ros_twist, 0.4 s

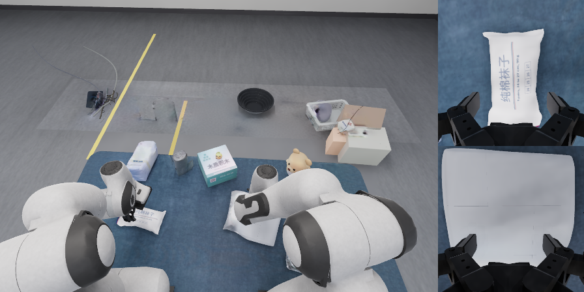R 359 -162 74, 0 0 -100, -95 30 0, 85. L 328 352 108, 0 0 -100, -98 19 0, 85. Camera -81 -17 1072, 63 3 -78, 5 -100 0

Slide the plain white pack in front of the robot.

right_twist: {linear: {x: -0.001, y: -0.001, z: -0.057}, angular: {x: 0.00, y: -0.01, z: 0.00}}
right_gripper: {position: 0.085}
left_twist: {linear: {x: -0.001, y: -0.003, z: -0.065}, angular: {x: 0.00, y: 0.00, z: -0.02}}
left_gripper: {position: 0.085}
